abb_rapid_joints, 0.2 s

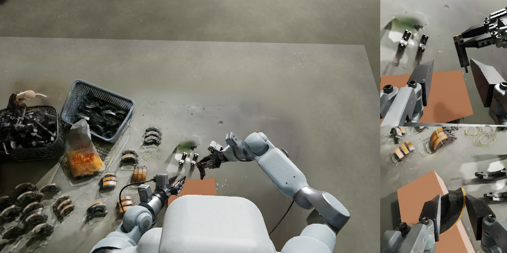R joints -27 59 -27 71 25 -28 -56, 443 7 178, -7 74 -67, 91 -23 -34, 29. L joints 94 -60 -15 -121 -53 23 -13, 361 91 241, 69 -44 -57, -14 -86 48, 42. Camera -1 30 1442, 45 2 -89, 3 -100 -1
T_ROB_R: MoveAbsJ [-27.2,58.8,-26.6,71.0,25.3,-28.3,-55.6], vmax, fine, tool0;
T_ROB_R: g_MoveTo 28.7;
T_ROB_L: MoveAbsJ [93.8,-59.6,-14.9,-121.1,-52.8,23.0,-12.5], vmax, fine, tool0;
T_ROB_L: g_MoveTo 41.8;

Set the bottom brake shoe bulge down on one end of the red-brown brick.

T_ROB_R: MoveAbsJ [-38.2,59.4,-16.5,77.9,36.7,-34.2,-45.0], vmax, fine, tool0;
T_ROB_R: g_MoveTo 0.0;
T_ROB_L: MoveAbsJ [94.0,-59.4,-14.8,-121.2,-53.0,22.7,-12.6], vmax, fine, tool0;
T_ROB_L: g_MoveTo 42.4;
